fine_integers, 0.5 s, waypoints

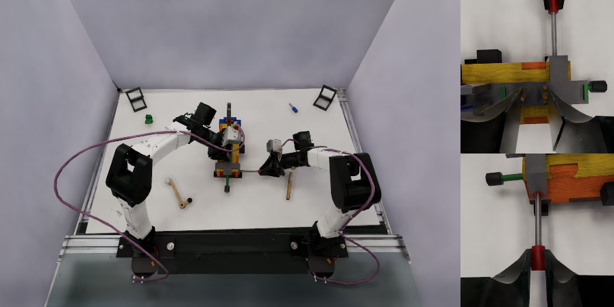R 277 -121 57, 2 93 -36, 100 -5 -6, 16. L 316 11 116, -5 -76 -65, -100 7 0, 32. Camera -184 -1 961, 51 1 -86, 0 -100 -1
27743,-12140,5736,-15334,-14070,-9892,1559,31557,1143,11555,16392,-17570,7529,3179

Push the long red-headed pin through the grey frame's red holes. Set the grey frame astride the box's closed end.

27807,-10363,5622,-15429,-13952,-9808,0,31550,1147,11556,16380,-17572,7503,0
